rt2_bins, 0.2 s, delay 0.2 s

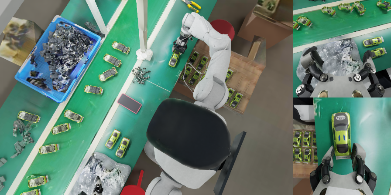R 238 -558 35, -1 57 -82, 100 2 0, 52. L 329 467 209, 77 -24 -59, -27 -96 3, 120. Camera 196 13 1253, 7 -14 -99, -89 -46 0

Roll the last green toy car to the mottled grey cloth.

0 128 128 128 128 128 128 154 128 128 128 128 128 128 0
